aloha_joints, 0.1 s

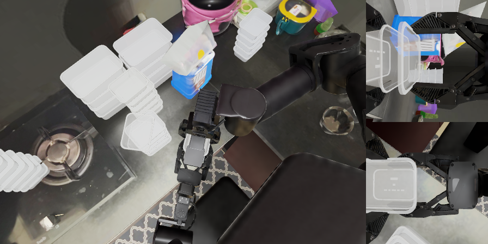R joints -51 -48 83 -131 37 45 88, 303 -124 117, 0 0 -100, 82 57 0, 80. L joints 0 16 -53 -67 7 -40 -5, 304 -127 74, 57 -82 0, -82 -57 0, 72. Camera 181 51 891, 24 -21 -95, -66 -75 0
[0.001, 0.281, -0.924, -1.173, 0.116, -0.690, -0.084, 0.70, -0.883, -0.845, 1.440, -2.285, 0.643, 0.789, 1.530, 0.78]

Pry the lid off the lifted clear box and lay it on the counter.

[0.001, 0.282, -0.925, -1.173, 0.116, -0.690, -0.083, 0.54, -0.888, -0.920, 1.402, -2.268, 0.577, 0.705, 1.486, 0.67]
